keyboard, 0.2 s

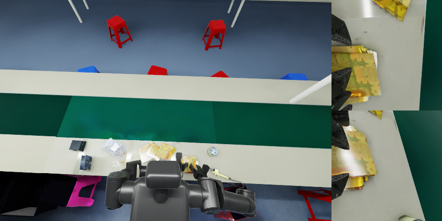R 262 1416 113, -13 76 63, 94 29 -15, 46. L 165 1415 130, 31 90 31, 95 -28 -15, 46. Camera 1469, 0 90 43, 100 0 0

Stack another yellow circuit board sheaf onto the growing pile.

R> a38 r5 w17 k2 e4 j1 z9 L> a40 r6 w25 i1 e4 z9
